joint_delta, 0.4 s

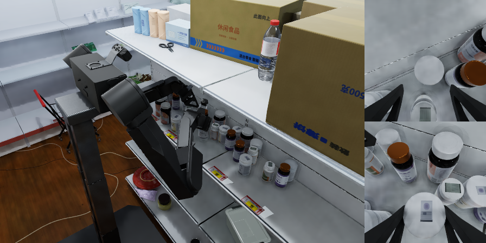R joints -21 25 43 -111 -26 -24 61, 439 -88 97, 67 31 -67, 42 -91 0, 52. L joints 28 -13 -28 95 24 6 -70, 523 83 110, 61 -30 -73, -43 -90 1, 67. Camera -298 -921 870, 49 67 -56, 81 -59 0

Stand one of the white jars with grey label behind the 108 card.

R508506500513495504493460 L513505484475500506510499
